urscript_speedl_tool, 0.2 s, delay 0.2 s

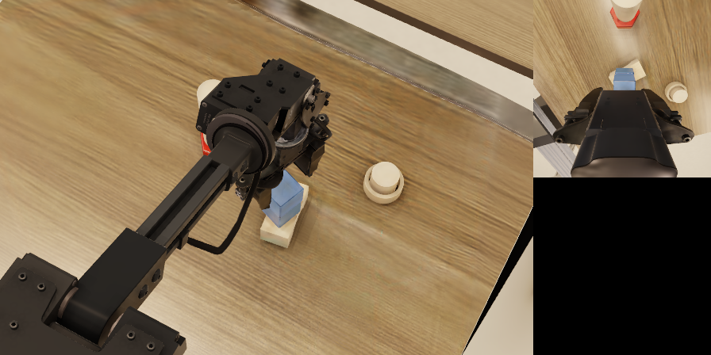R 14 729 326, -1 100 -1, 76 1 65, 44. Camera 848, 0 91 41, 100 0 0

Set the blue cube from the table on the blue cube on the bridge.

speedl(in_tool([0.004, 0.000, -0.002, 0.00, 0.00, 0.00]), a=5)
rq_move(31)
